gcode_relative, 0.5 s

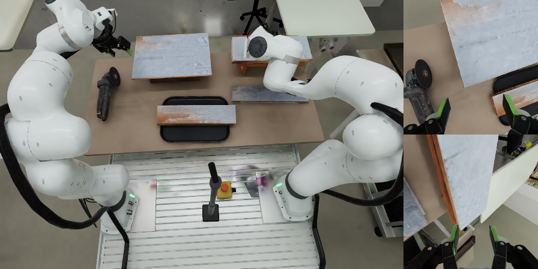R 555 -367 254, 59 -50 -64, 73 -3 69, 56. L 555 334 272, 18 -32 -93, -21 -94 28, 87. Camera -229 18 1069, 42 -1 -91, -6 -100 -2

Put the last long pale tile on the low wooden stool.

T1 G91 G1 X-17.8 Y12.9 Z49.3 A0.0 B-0.1 C-0.3 S87.6
T2 G91 G1 X0.0 Y0.0 Z0.0 A0.0 B0.0 C0.0 S86.4
